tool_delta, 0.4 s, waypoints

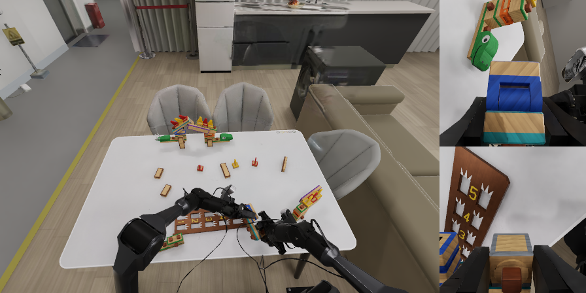R 159 779 287, -37 87 33, 46 48 -75, 31. L 114 749 340, 90 41 -10, 36 -87 -33, 31. Camera 907, 0 72 69, 100 0 0

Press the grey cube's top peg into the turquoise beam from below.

R502500500500501499469 L500499498500500501469
